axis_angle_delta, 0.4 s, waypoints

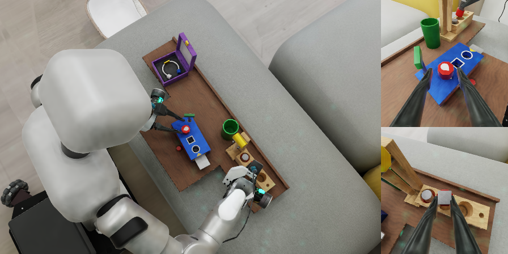R 361 -206 134, 74 35 -57, 43 -90 0, 17. L 246 20 122, 63 -70 -34, -74 -67 0, 37. Camera 101 -280 1145, 16 26 -95, 85 -53 0

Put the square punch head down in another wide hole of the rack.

right position: -0.1 -0.2 -0.3; rotation: -0.26 0.96 -0.05 0.6; gripper: 0.0
left position: 0.0 0.0 0.0; gripper: 3.7
